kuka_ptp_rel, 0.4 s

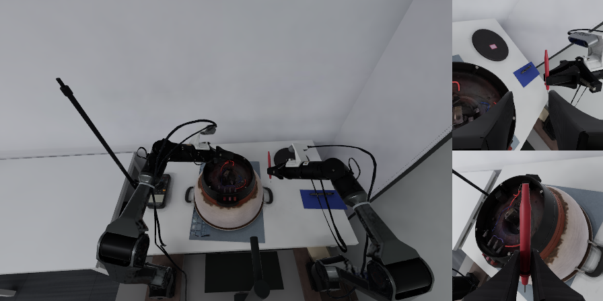R joints 9 70 -64 45 55 -22, 287 -122 290, 45 65 -61, 40 -76 -51, 9. L joints -13 86 -86 -62 67 26, 313 43 359, 25 -87 -42, -59 -48 64, 35. Camera -122 44 891, 65 0 -76, -3 -100 -2

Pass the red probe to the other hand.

R: PTP_REL {A1 4.67, A2 5.31, A3 -3.94, A4 4.72, A5 0.46, A6 -9.64}
R: GRIP(0.0)
L: PTP_REL {A1 0.00, A2 0.00, A3 0.00, A4 0.00, A5 0.00, A6 0.05}
L: GRIP(33.9)
